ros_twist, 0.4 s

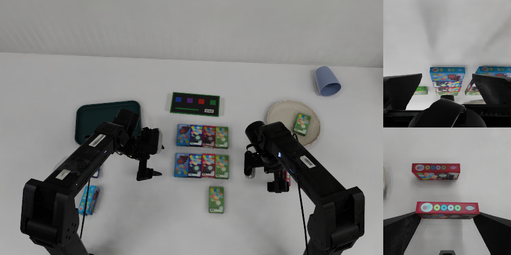R 315 -272 49, -6 -47 -88, -100 10 2, 81. L 343 124 50, 2 -59 -81, 100 1 2, 87. Camera 18 18 883, 48 1 -88, 4 -100 1

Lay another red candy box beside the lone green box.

right_twist: {linear: {x: -0.041, y: 0.134, z: 0.010}, angular: {x: 0.62, y: -0.05, z: 0.04}}
right_gripper: {position: 0.075}
left_twist: {linear: {x: -0.012, y: 0.131, z: 0.011}, angular: {x: 0.34, y: -0.06, z: 0.01}}
left_gripper: {position: 0.088}
